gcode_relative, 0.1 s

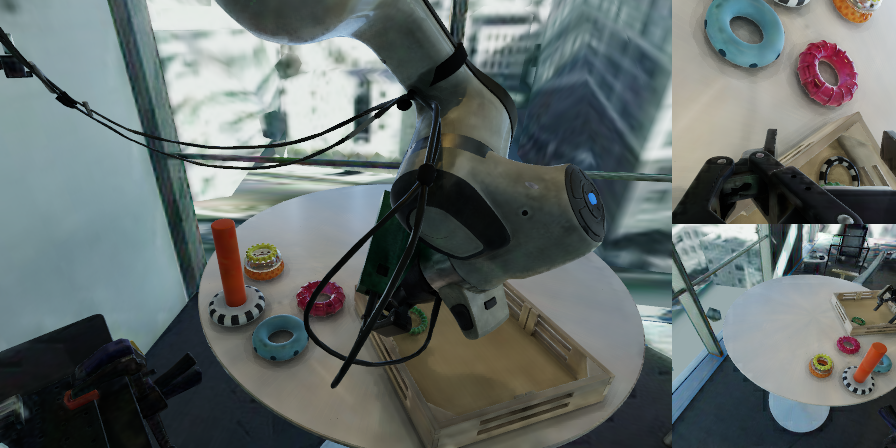R 542 -94 113, -2 70 -71, 75 48 45, 77. Camera 206 -425 495, 55 69 -48, 78 -63 -1

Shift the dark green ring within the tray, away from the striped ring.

G91 G1 X8.9 Y-2.7 Z-0.7 A-0.1 B2.9 C-2.7 S75.9
